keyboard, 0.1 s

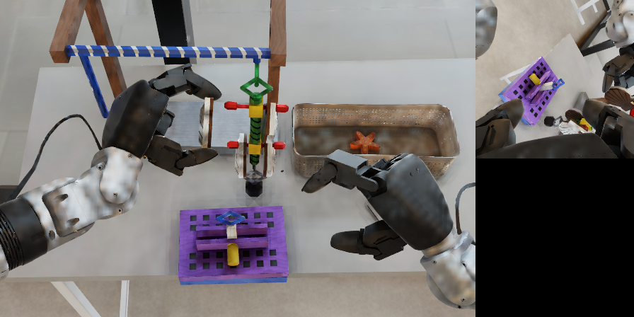R 82 519 270, -82 56 6, -46 -72 52, 61, tips -25 62 126, -23 132 118, -53 60 57. L -45 503 383, 82 52 25, 7 -51 86, 56, tips 5 50 129, 6 115 134, 42 40 58. Camera 702, -2 83 55, 100 2 0

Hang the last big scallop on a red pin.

R> z6 L> d6 w1 q1 x43
